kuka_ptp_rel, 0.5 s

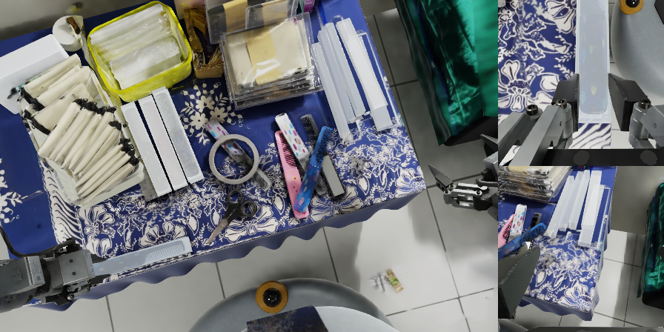R joints -121 70 71 135 26 -30 -33, 290 -333 190, 76 23 -61, 27 -96 -2, 98. L joints 35 -3 40 -109 -23 -2 40, 255 276 42, 2 -53 -85, -100 -5 1, 27. Camera 157 37 1153, 19 -5 -98, -24 -97 0

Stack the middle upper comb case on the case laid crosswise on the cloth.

L: PTP_REL {A1 0.50, A2 -1.30, A3 0.49, A4 1.26, A5 0.80, A6 -0.27, A7 -0.70}
L: GRIP(0.0)
